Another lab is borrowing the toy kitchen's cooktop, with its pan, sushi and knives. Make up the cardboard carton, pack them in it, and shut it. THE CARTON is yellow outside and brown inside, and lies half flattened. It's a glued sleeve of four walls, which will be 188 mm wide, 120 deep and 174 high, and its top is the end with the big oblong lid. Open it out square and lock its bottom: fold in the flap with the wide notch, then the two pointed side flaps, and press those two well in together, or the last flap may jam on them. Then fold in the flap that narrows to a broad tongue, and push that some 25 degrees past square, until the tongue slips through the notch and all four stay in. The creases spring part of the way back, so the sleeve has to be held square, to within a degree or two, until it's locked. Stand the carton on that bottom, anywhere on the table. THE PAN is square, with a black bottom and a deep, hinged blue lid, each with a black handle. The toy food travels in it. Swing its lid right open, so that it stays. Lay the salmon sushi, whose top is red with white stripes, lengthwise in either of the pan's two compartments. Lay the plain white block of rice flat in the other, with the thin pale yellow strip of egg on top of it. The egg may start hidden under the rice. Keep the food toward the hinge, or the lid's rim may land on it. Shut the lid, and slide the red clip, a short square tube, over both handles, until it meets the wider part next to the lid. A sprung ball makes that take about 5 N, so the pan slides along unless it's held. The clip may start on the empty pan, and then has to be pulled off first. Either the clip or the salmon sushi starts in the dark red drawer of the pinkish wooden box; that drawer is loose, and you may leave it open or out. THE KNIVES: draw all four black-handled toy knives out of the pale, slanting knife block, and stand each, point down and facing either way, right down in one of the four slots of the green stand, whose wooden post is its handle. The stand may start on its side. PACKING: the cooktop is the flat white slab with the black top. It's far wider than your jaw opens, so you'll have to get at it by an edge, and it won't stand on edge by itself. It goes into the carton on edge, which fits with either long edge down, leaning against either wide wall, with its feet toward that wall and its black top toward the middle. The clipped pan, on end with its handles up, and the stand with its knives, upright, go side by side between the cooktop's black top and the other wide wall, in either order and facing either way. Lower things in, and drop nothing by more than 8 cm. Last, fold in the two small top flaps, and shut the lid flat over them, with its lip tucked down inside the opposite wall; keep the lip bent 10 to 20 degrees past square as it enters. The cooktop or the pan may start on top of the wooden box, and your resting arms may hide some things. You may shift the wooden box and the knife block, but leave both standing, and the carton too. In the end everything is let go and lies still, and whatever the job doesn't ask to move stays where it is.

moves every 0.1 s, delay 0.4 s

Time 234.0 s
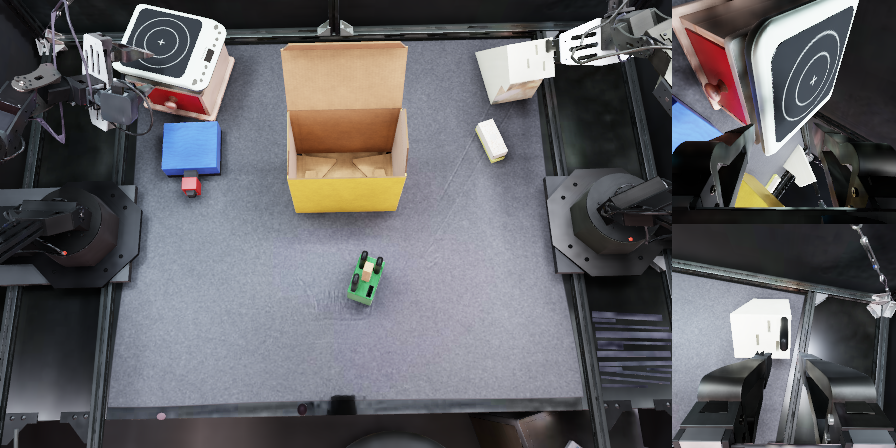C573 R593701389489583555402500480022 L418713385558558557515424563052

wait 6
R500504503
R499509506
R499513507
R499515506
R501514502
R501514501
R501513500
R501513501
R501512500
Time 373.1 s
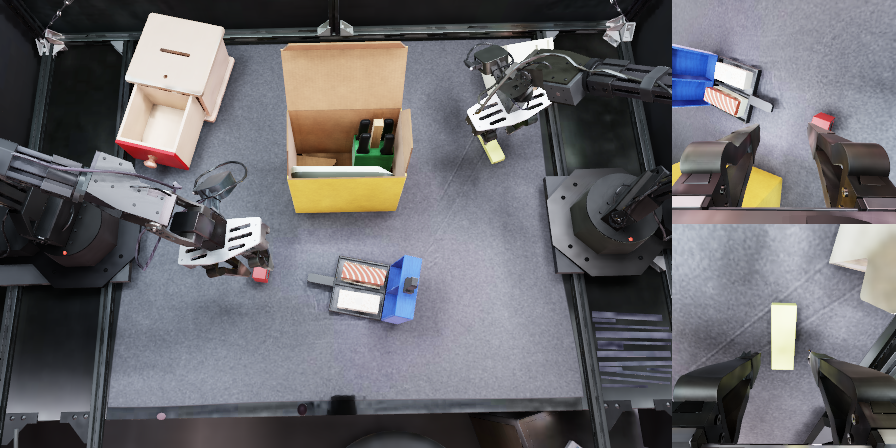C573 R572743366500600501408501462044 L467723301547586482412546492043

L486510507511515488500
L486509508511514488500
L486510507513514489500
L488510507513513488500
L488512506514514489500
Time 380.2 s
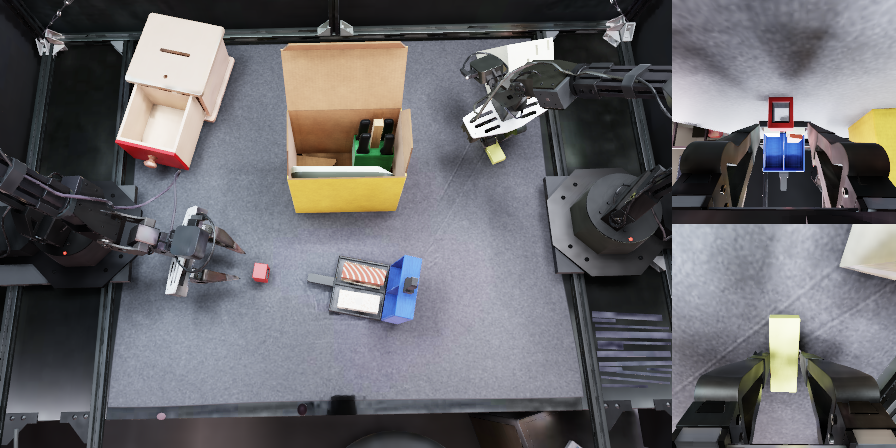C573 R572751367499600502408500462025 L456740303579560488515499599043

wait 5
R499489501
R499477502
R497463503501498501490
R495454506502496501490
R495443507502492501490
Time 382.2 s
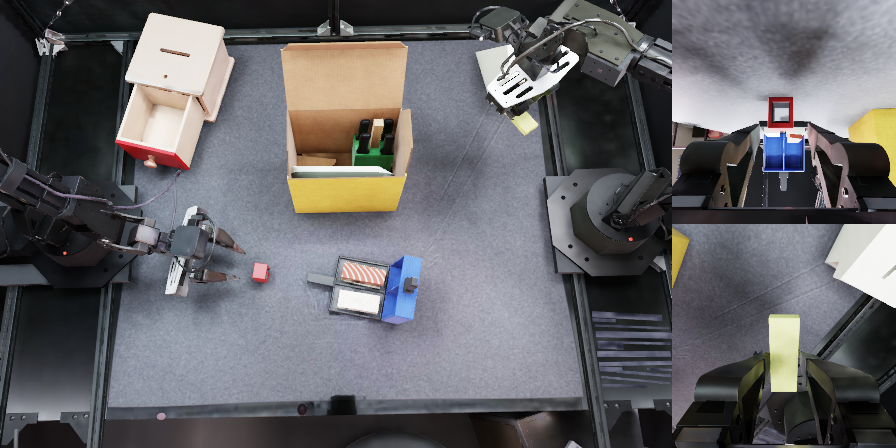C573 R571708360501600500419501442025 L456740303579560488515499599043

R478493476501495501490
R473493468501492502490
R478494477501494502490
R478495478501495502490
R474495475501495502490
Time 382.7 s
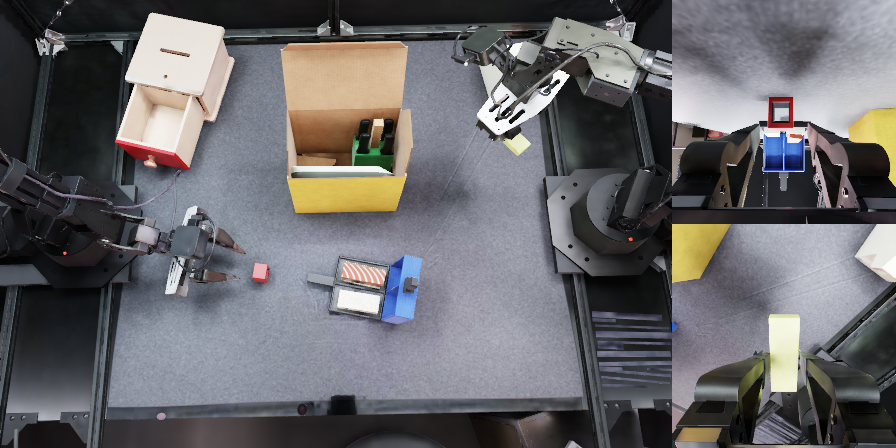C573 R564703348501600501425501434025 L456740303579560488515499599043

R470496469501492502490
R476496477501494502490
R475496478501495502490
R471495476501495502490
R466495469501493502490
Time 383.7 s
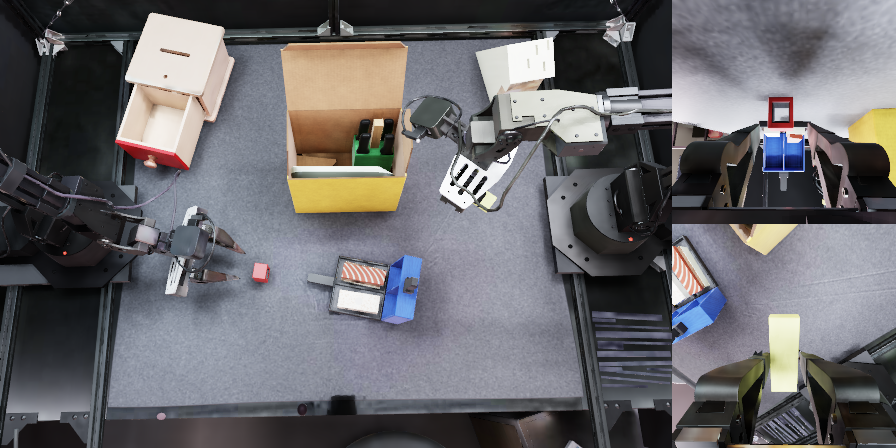C573 R548702323501600501439502421025 L456740303579560488515499599043

R471495479500495503490
R467495479500495502490
R462495474500493502490
R471494480500495502490
R471494480500495503490
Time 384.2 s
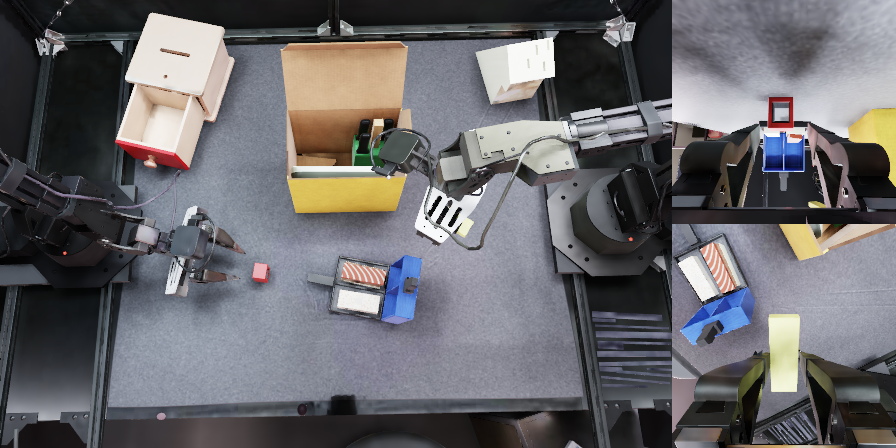C573 R538703313501600501446502416025 L456740303579560488515499599043

R466494478500494503490
R461495473500492503490
R472495480500494503490
R472498480500494503490
R468502478500493503490
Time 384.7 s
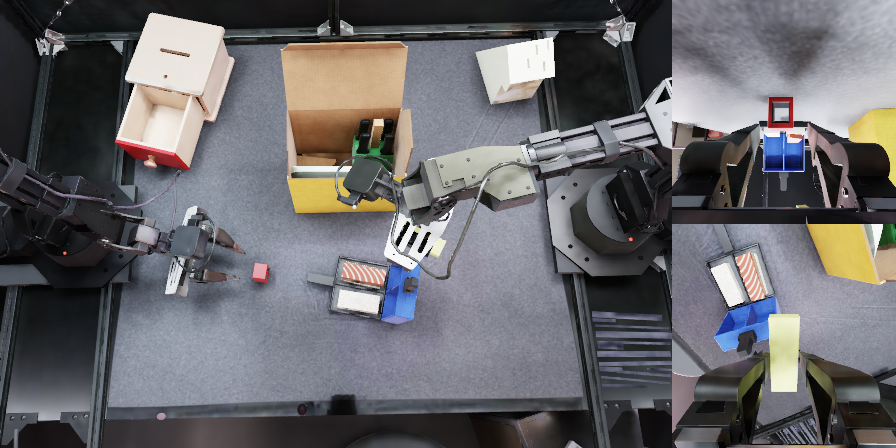C573 R526703304501600501453502412025 L456740303579560488515499599043

R464505474500492503490
R474500480499494503490
R480509484499494503490
R482520487499493503490
R481528485499492504490
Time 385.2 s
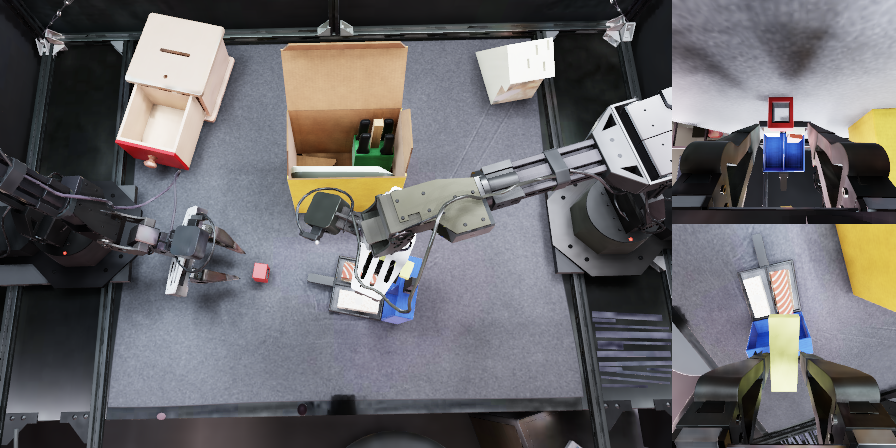C573 R515706295502600502461502408025 L456740303579560488515499599043

R486531488499492504490
R492534492500492503490
R496534496500492502490
R497524496500494502490
R497520496500496502490
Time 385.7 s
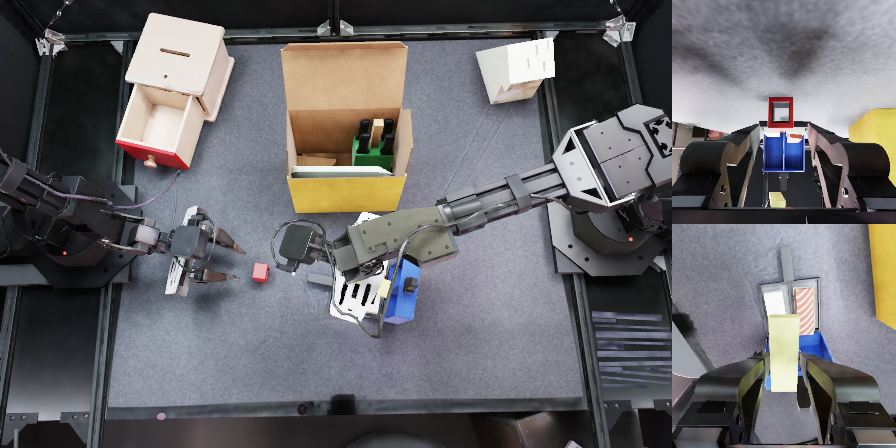C573 R507716290501600501471501404025 L456740303579560488515499599043

R497517497500497502490
R497515497500497503490
R496511497499497503490
R497509496499498502490
R496506497
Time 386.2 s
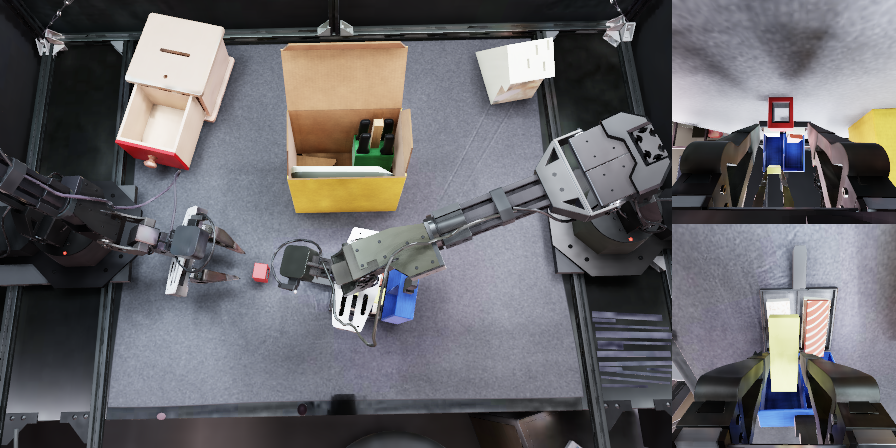C573 R507730289501600501479502402025 L456740303579560488515499599043

R497505497500498502490
R496504498
R497504497
R496504497
R497501498
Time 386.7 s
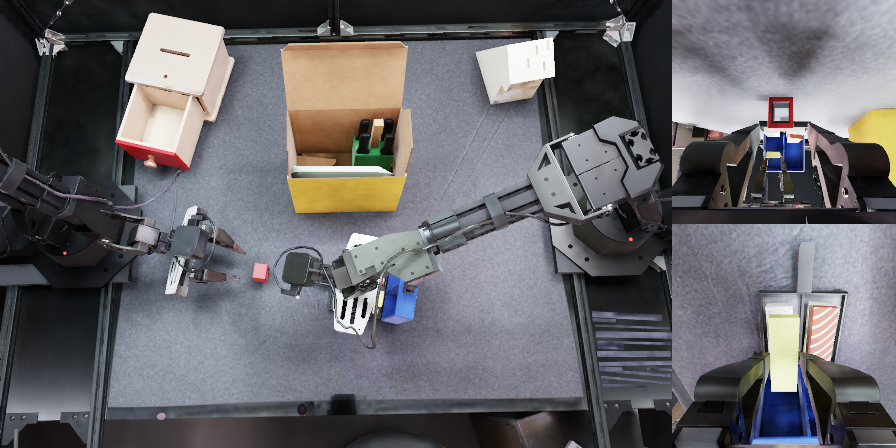C573 R507737289501600501481501402025 L456740303579560488515499599043

R496497498
R496496498
R496495497
R496495498
R496495498
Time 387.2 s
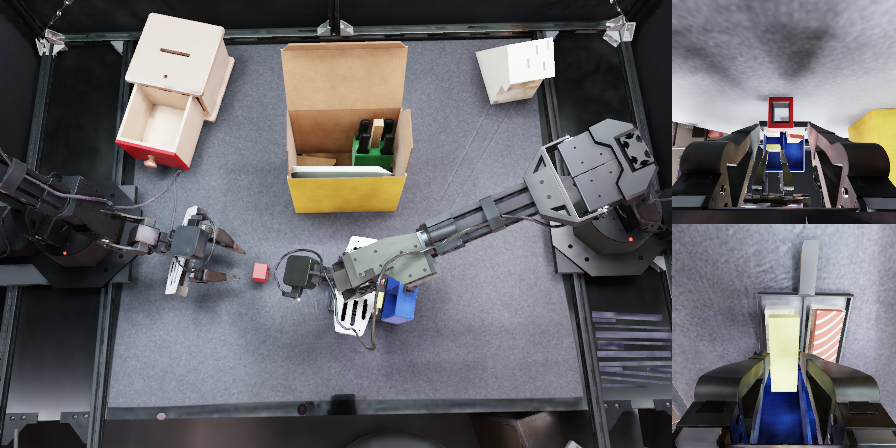C573 R507740289501600501482501402025 L456740303579560488515499599043

R496495498
R497496498
R497495497
R497495498
R497495498
R498496499
R499497500
R499497499
R500498500
R499498499
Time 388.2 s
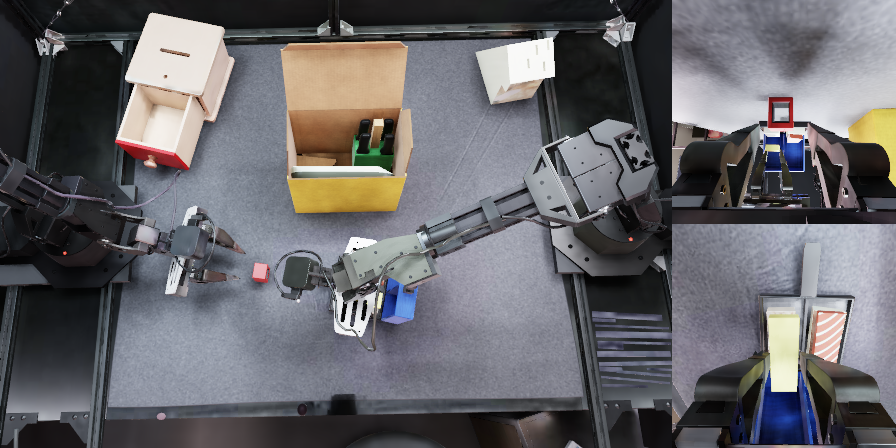C573 R506740288500600501482501402025 L456740303579560488515499599043

R499498500
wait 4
R500503500
R499506501
R498509500
R499511500501500499490
R500514501
R501516501
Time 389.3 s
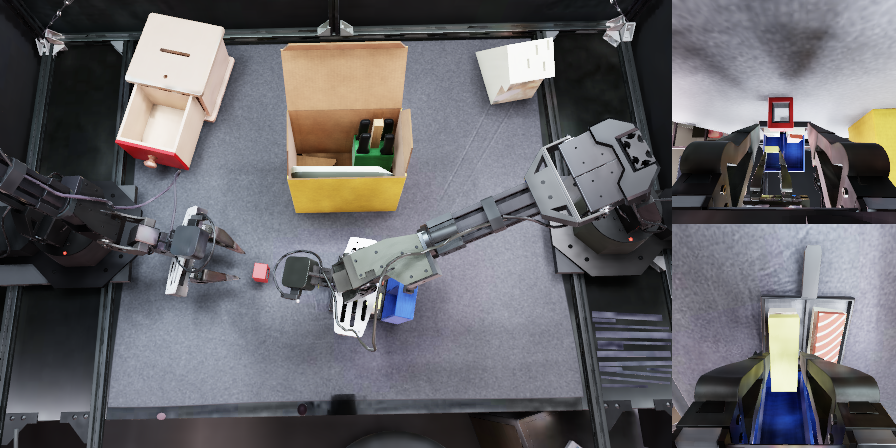C573 R506739288499600501483501402025 L456740303579561488515499599043

R502515500
R503516501
R504518501
R504517502502500497490
R507515501502500497490
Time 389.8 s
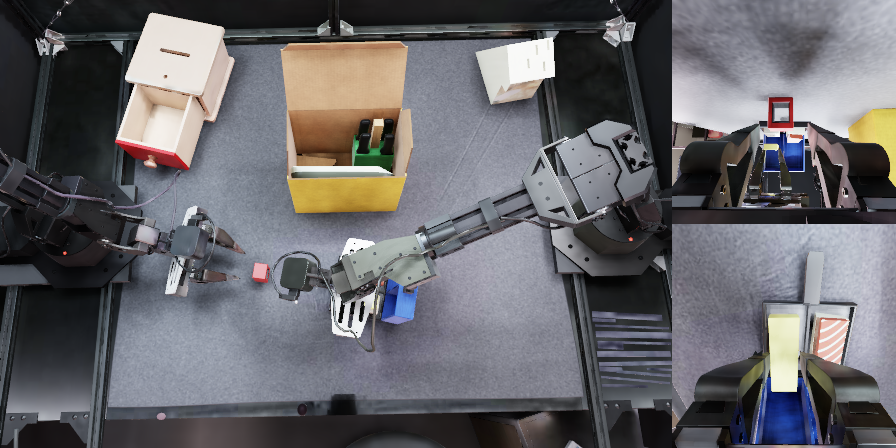C573 R505740288497600501483500401025 L456740303579561488515499599043

R508513501501500497490
R509512501501501497490
R510511500
R509510501
R507509501
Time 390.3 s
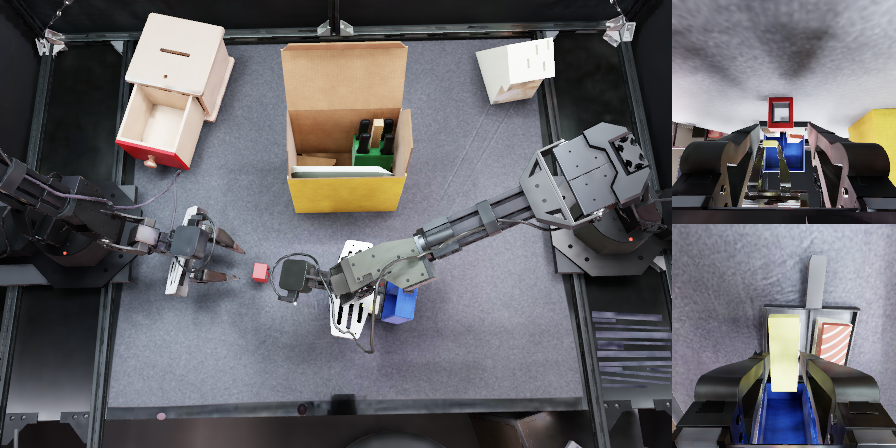C573 R504742288496600501483501401025 L456740303579561488515499599043

R506508501
R506508501
R506508501
R504506501
R502505502
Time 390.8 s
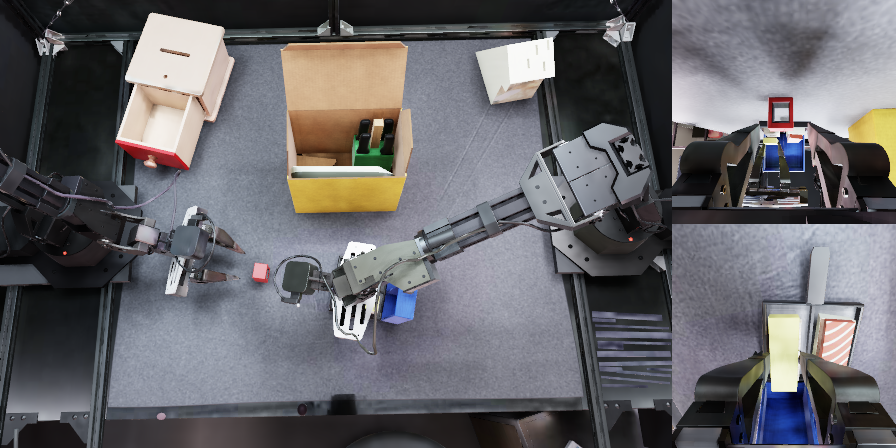C573 R505743288497600502483501401025 L456740303579561488515499599043

R502504501
R501503500
R501502500
hold
hold
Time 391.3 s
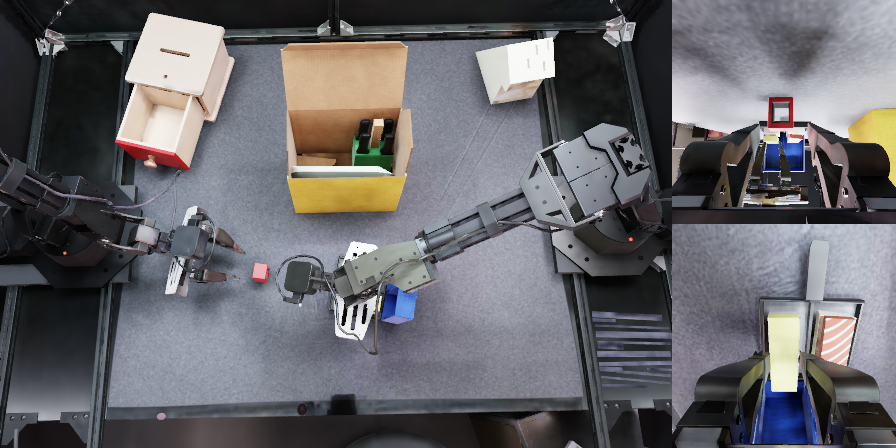C573 R506744288498600502483502402025 L456740303579561488515499599043

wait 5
R500500500500500500514
R500500501500500500510
R499500501500500501508
hold
hold
hold
R500489501499500502500
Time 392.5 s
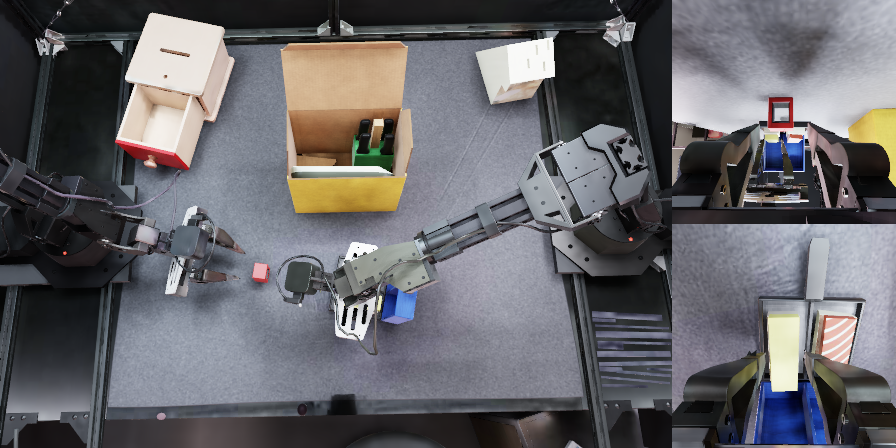C573 R507745288499600502483502402035 L456740303579561488515499599043

R499477500498500504500
R498466499501501507500
R497461500504503509500
R498460499509506511500
R498460499513508512500
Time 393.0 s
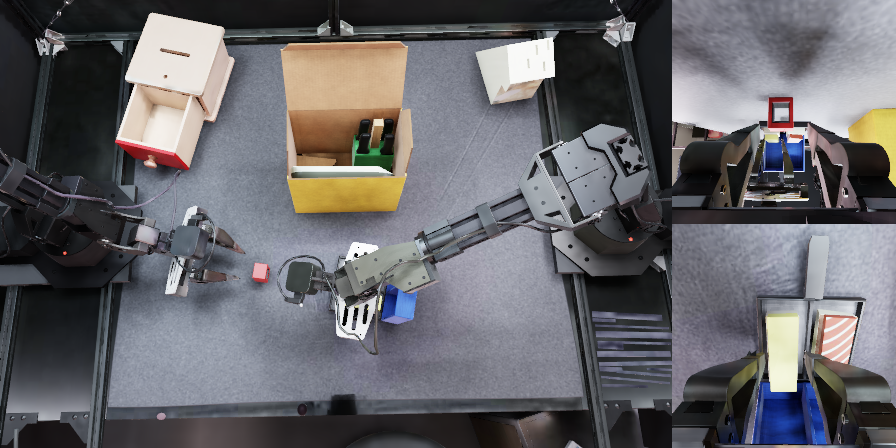C573 R507745288499600502483502402035 L456740303579561488515499599043

R498460498514509514500
R498461499514510515500
R497461501513510516500
R498462501513510517500
R499463501512510518500
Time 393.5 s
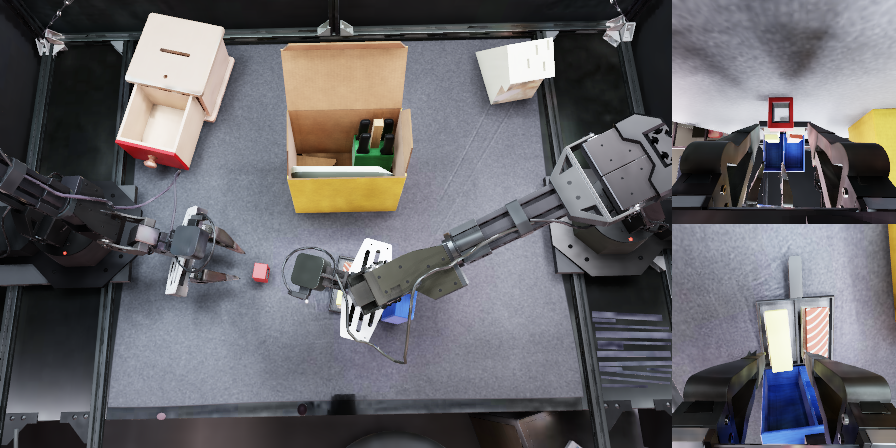C573 R506732289486598514472510405035 L456740303579561488515499599043

R501464501512510518500
R505464501511508519500
R509466502512508519500
R516468501512505520500
R521472501513504520500
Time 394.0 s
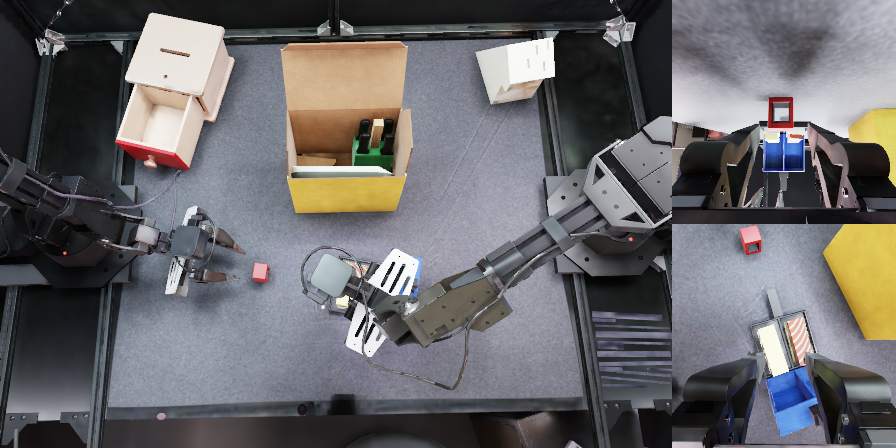C573 R505718289468588535452517414035 L456740303579561488516499599043

R525477500513501521500
R527481500513499521500
R528486501513496520500
R528489501513495520500
R527492501513492520500
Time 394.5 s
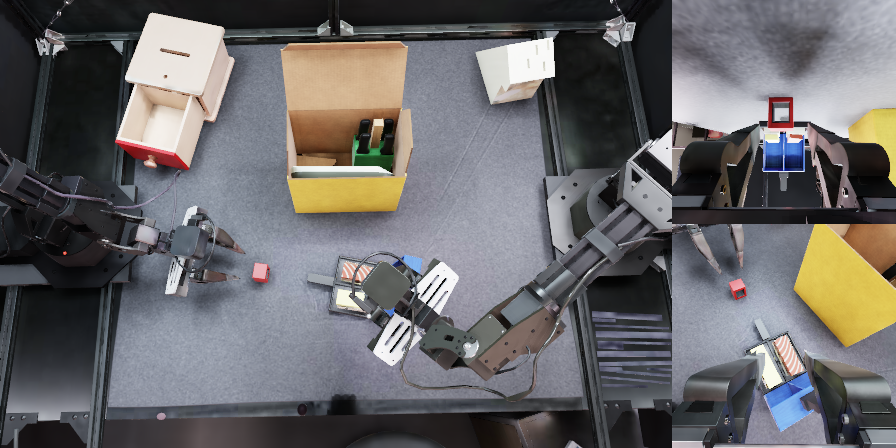C573 R511706290450569552438513423035 L456740303579561488516499599043

R526493499512490520500
R525496500512487518500
R524497499511486518500
R523501499510484517500
R522504498510483515500
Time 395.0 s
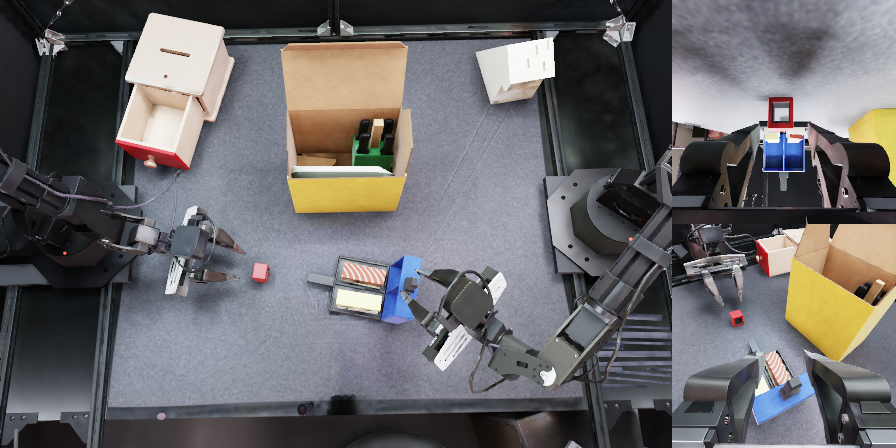C573 R523703290430542558439506421035 L456740303579561488516499599043

R519508498510482514500
R518513498510481512500
R511521498511481511500
R506525498510483509500
R502524499508486506500
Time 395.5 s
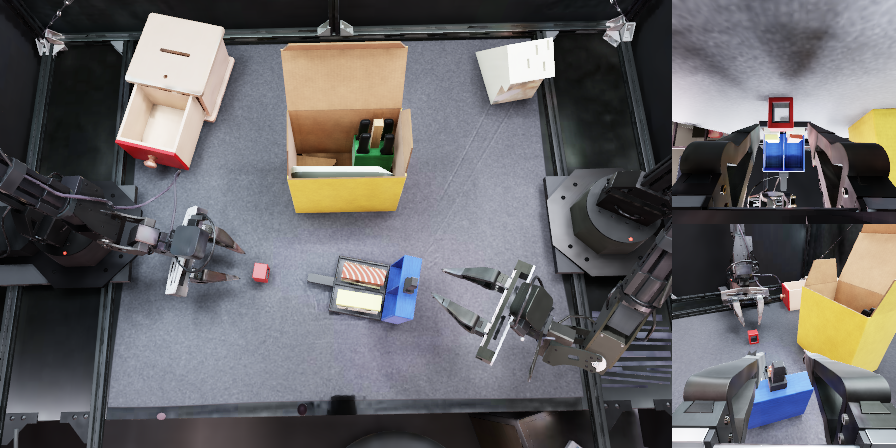C573 R534704289411515543456502410035 L456740303579561488516499599043

R497518502505492505500
R492514504502496503500
R491510505501498503500
R492508505500499503500
R494508505
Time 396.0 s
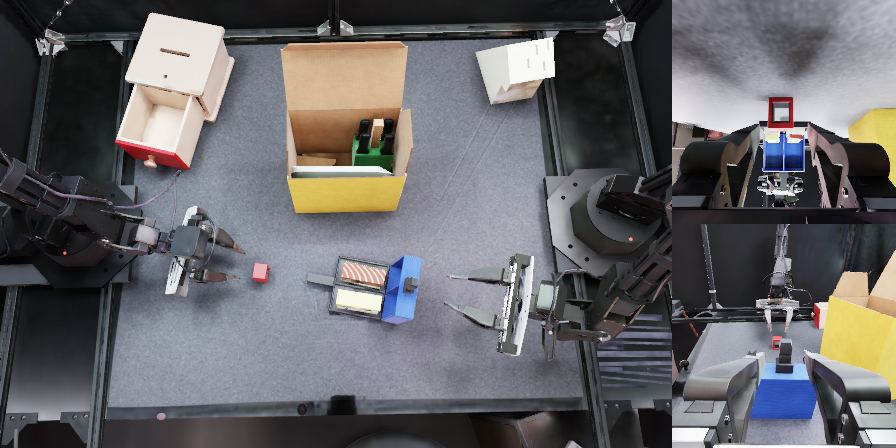C573 R537712288402498521479504402035 L456740303579561488516499599043

R494507503500499502500
R494507504
R494507504500499502500
R496505503
R498502502
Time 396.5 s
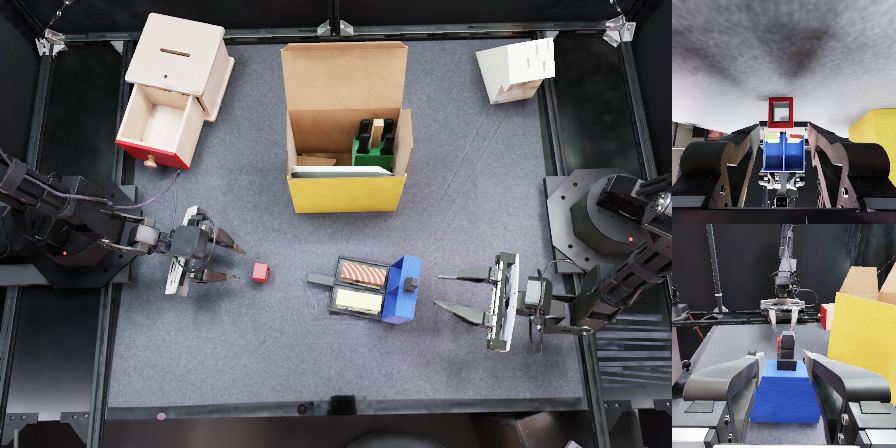C573 R534716288402495518482501402035 L456740303579561488516499599043

hold
hold
R500501502
hold
hold
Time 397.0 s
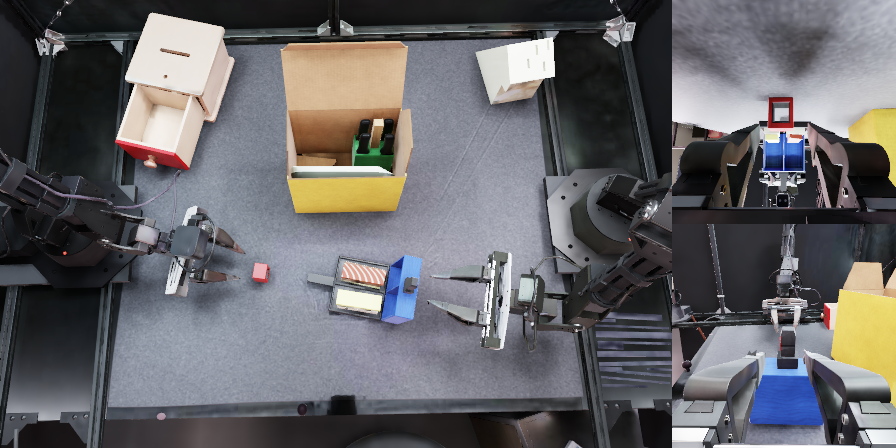C573 R532717289401494516484500401035 L456740303579561488516499599043

hold
hold
hold
R495500501
R489499502
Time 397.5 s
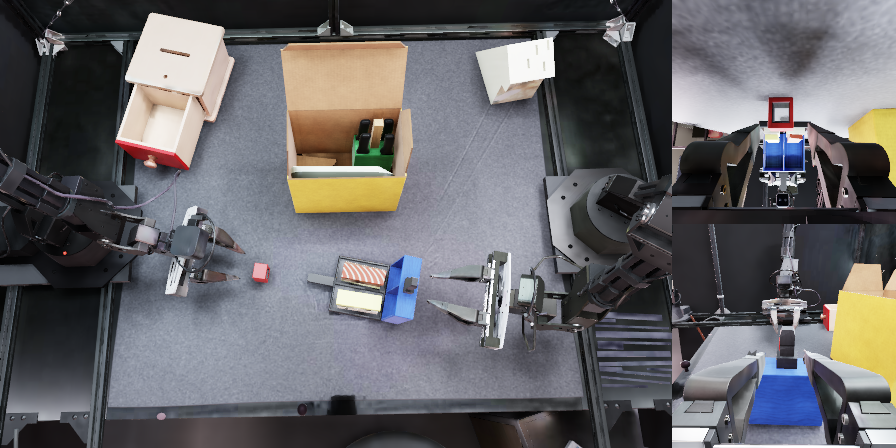C573 R532718289402494516484501401035 L456740303579561488515499599043

R491500503
R491500502
R491500499
R490500500
R493500500
R494499500
R493499499
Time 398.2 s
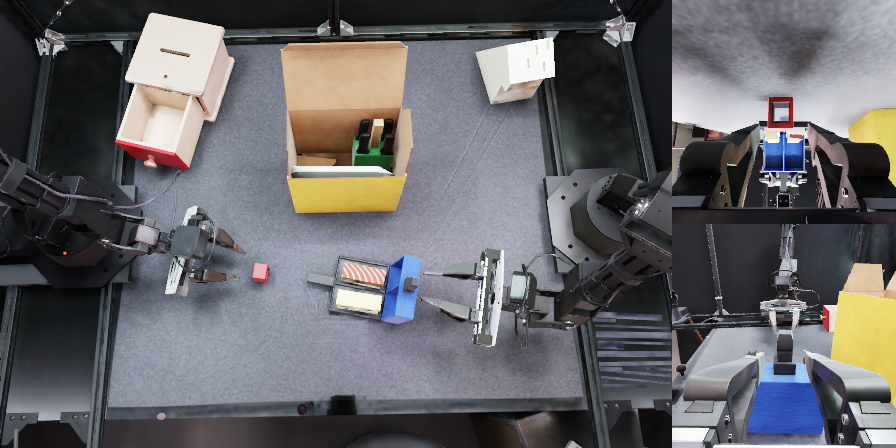C573 R529717290402493516483500401035 L456740303579561488515499599043

R491499500
R492499500
R495499499
R498499499
R499499499500500500466
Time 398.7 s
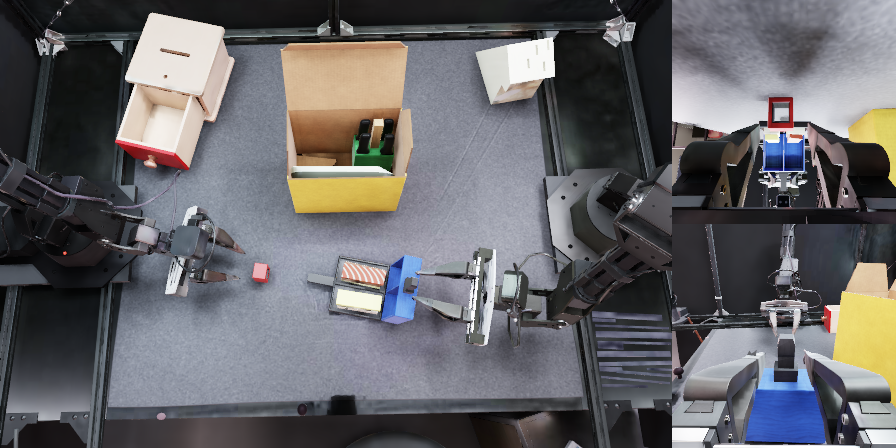C573 R526717290402493516484500401035 L456740303579561488515499599043

R499500499500500500466
R499499498501500500480
R499499499500500500485
R499499499500500500485
R500500500500500500485
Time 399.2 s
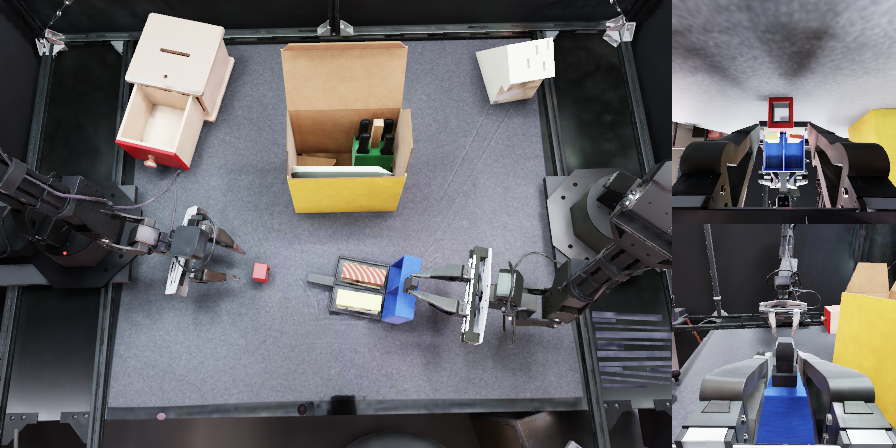C573 R524717291402493517483500401018 L456740303579561488515499599043

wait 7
R492498501499500492490
R483496504497501485490
R478497505495500479490
R477499506494500478490
R477501506494500478490
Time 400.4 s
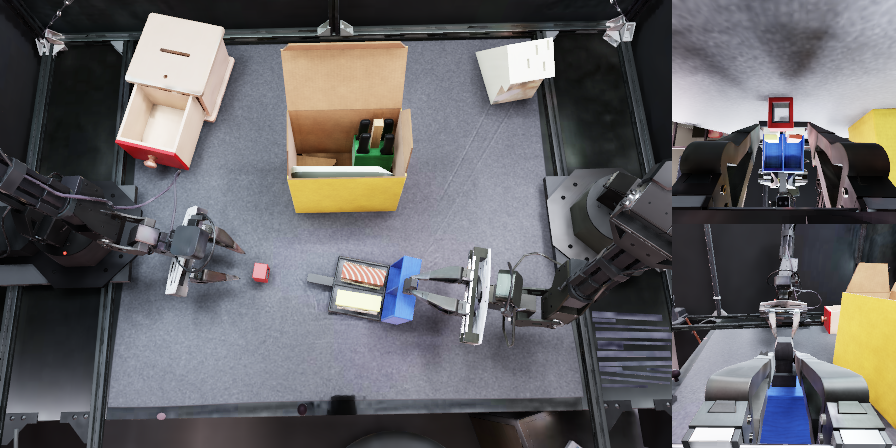C573 R524717291402494517483501401016 L456740303579561488515499599043

R476504507494501477490
R476505506494501477490
R477507506493501477490
R478509506493501478490
R478511506493501478490
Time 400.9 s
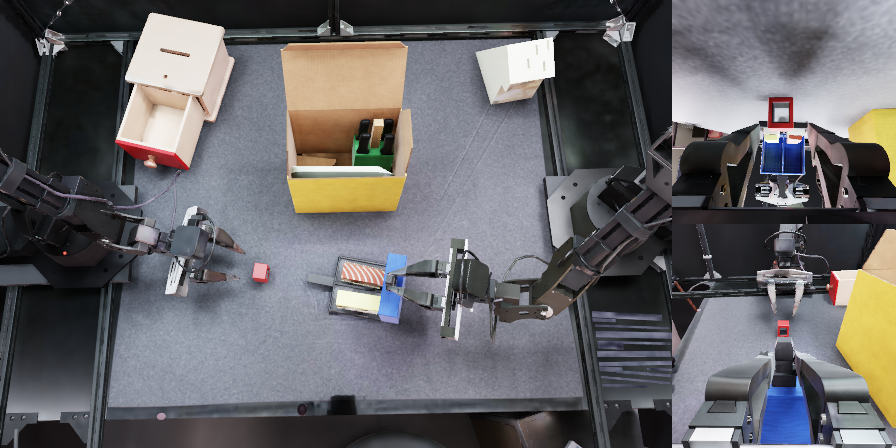C573 R514717292405525516484502401016 L456740303579561488515499599043

R478513506493501477490
R479514505492502477490
R480517505492503478490
R481518504492503478490
R482520504492503478490
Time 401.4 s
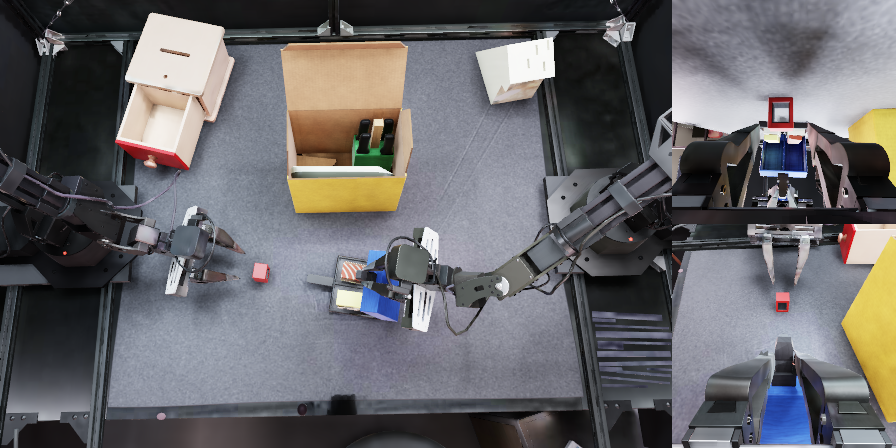C573 R505720294419557515484503401016 L456740303579561488515499599043

R483520503492503477490
R485522503492503477490
R486522502493502477490
R488522502493502478490
R489523501494501478490
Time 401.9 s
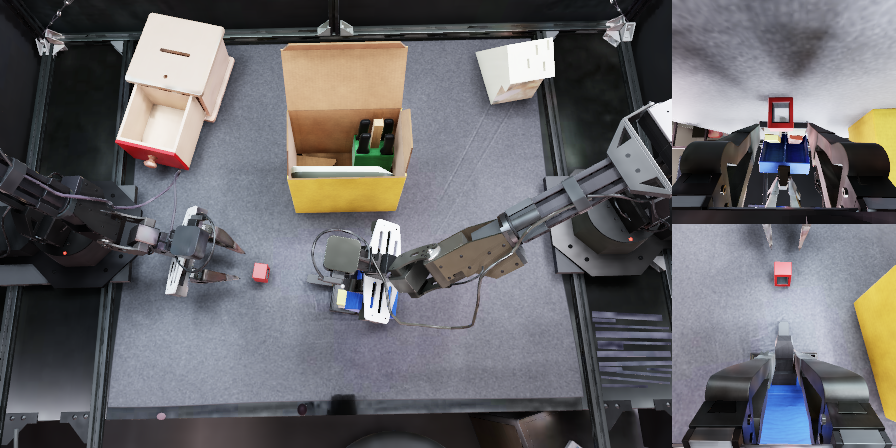C573 R497727296444582511485503401016 L456740303579561488515499599043

R491522501494501479490
R493519499495501482490
R494514499496501486490
R494506498497500492490
R495504498498500494490
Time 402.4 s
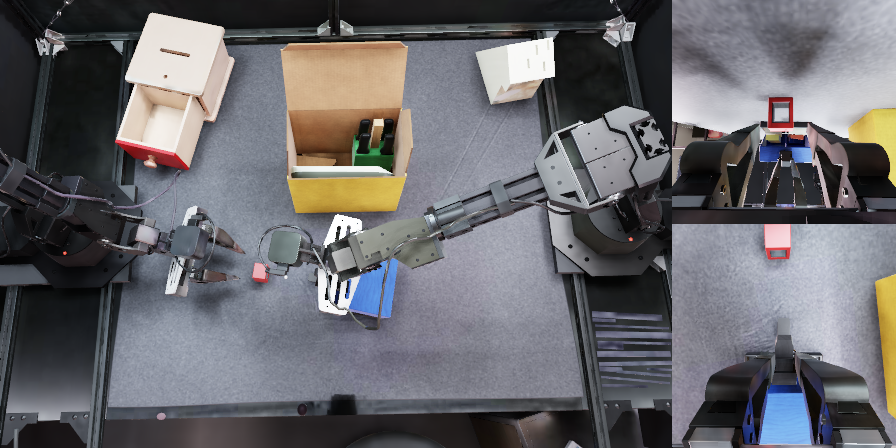C573 R492737298476597505483501401016 L456740303579561488515499599043

R495503498498500495490
R495504498498500494490
R494503498497500494490
R494504499497500495490
R495503498498500496490
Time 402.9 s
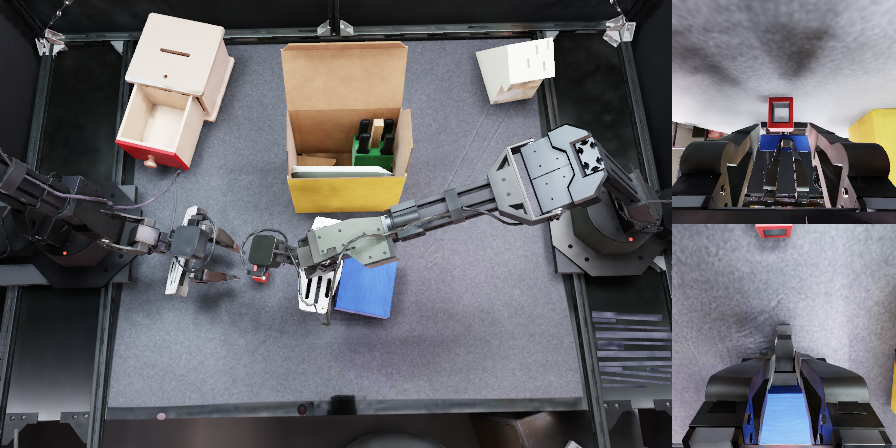C573 R491743298496600502483502402016 L456740303579561488515499599043

R495499499
R495497498
R496496499499500501521
R495495498499500502521
R495494498499500502517
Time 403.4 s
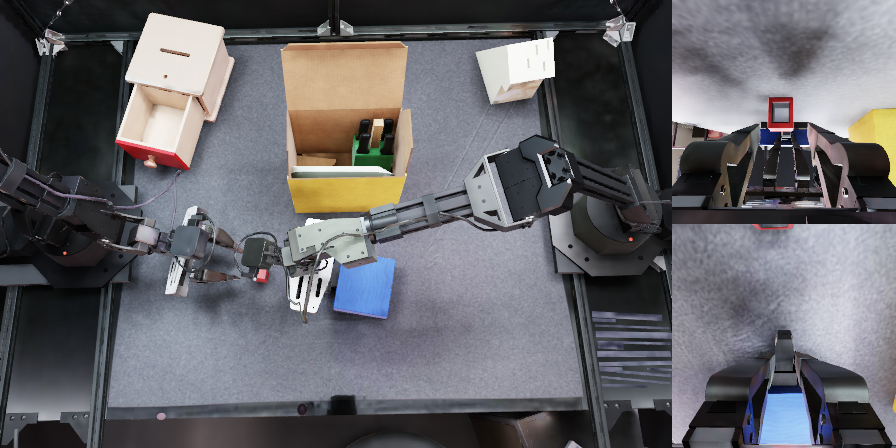C573 R491747298507600500483502402016 L456740303579561488515499599043

R494493500
R495493499
R497496500
R498496500
R499497500
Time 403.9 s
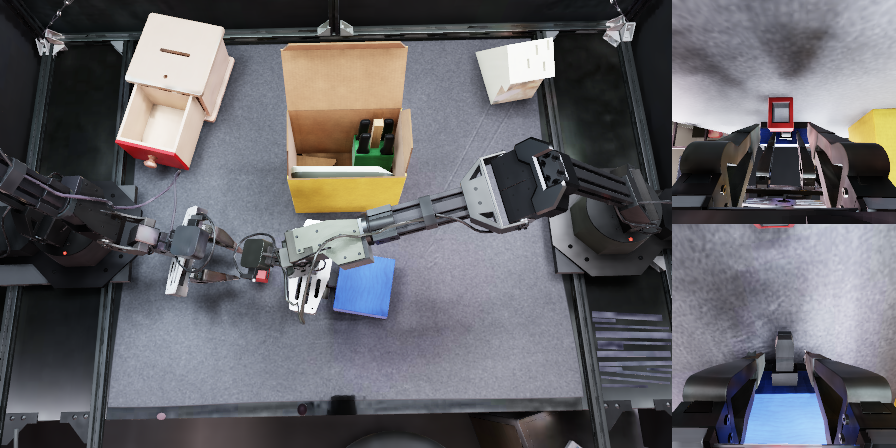C573 R491747298508600500483502401035 L456740303579561488515499599043

R499496500
R499497500
R499497500
R499497499
R499497499
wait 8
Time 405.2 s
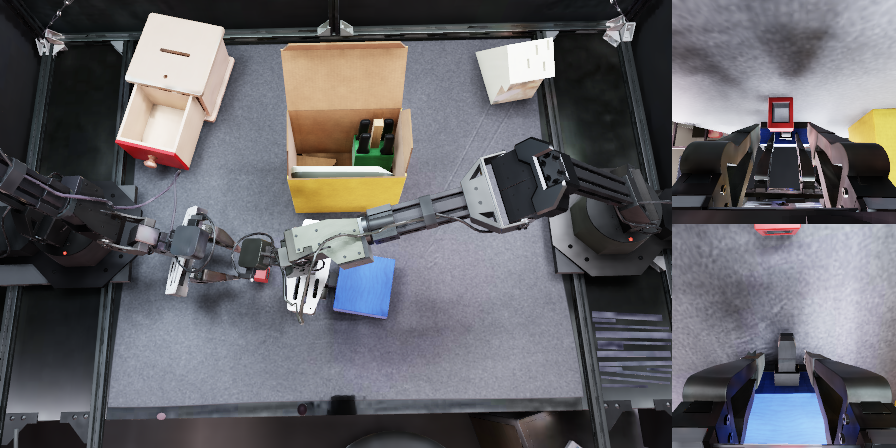C573 R490746297507600500483501401036 L456740303579561488515499599043

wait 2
R499491500500499502500
R498480501499499504500
R498474502496499508500
R499475501492500511500
R500478500489501514500
R501481502488502515500
R502481499489502517500
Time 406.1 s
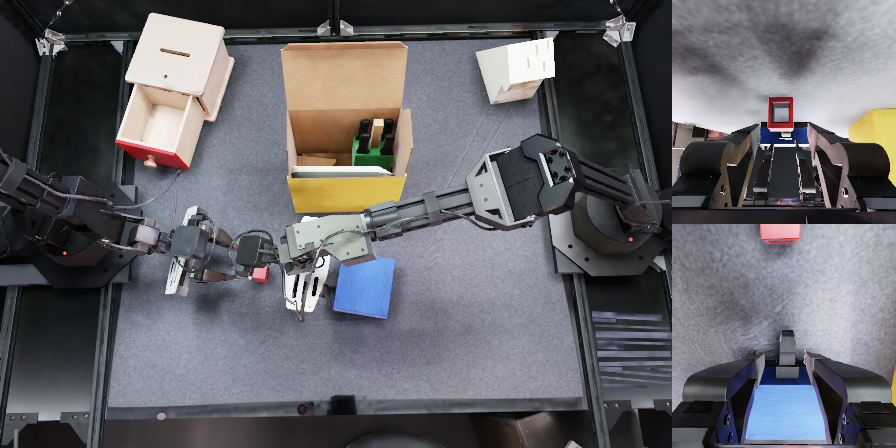C573 R489741297503600498484499401036 L456740303579561488515499599043

R504482497489503517500
R512488491489503517500
R518491484489502517500
R525499480490503517500
R529504476491504517500
